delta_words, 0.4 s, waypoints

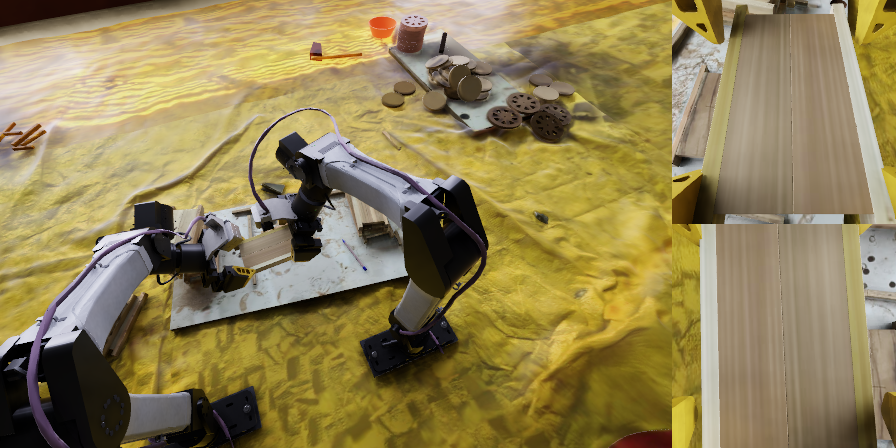R -118 581 360, -46 87 -19, -37 1 93, 94. L -212 590 319, 76 57 32, 40 -2 -91, 78. Camera 740, -2 83 56, 100 3 0

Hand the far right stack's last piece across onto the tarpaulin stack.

R right 13 up 2 away 3 tipaway 0 open 1 L left 27 up 7 near 11 tipaway 1 tipright 1 close 41
